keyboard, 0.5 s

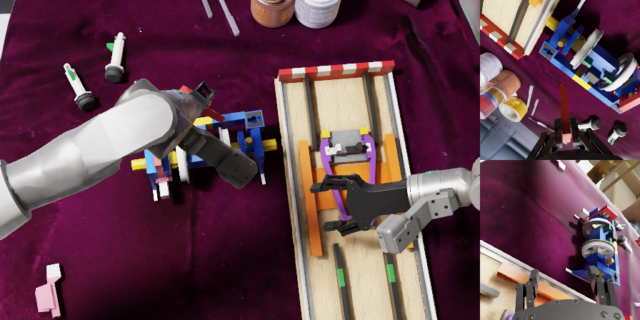R 136 988 249, -88 47 -2, -34 -61 72, 65. L -62 906 387, 16 89 43, -66 42 -62, 11. Camera 1113, 0 95 32, 100 0 0

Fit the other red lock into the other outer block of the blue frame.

L> d43 f13 s19 i2 e14 j15 x11
